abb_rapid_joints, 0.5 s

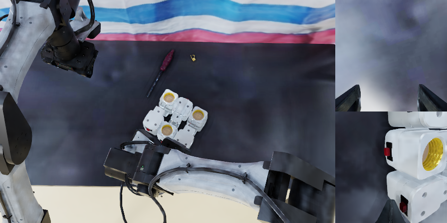R joints 72 117 82 -57 31 13, 196 12 41, 48 -20 -86, 73 -45 51, 0. L joints -9 118 105 -78 0 11, 386 246 115, -1 0 -100, -35 -94 1, 57. Camera -7 13 855, 36 2 -93, 1 -100 -2
T_ROB_R: MoveAbsJ [71.8,117.4,82.3,-57.4,30.7,12.8], vmax, fine, tool0;
T_ROB_R: g_MoveTo 0.0;
T_ROB_L: MoveAbsJ [-9.2,117.9,105.2,-78.2,0.4,11.2], vmax, fine, tool0;
T_ROB_L: g_MoveTo 57.1;

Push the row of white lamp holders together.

T_ROB_R: MoveAbsJ [69.9,121.7,83.8,-57.2,30.5,11.0], vmax, fine, tool0;
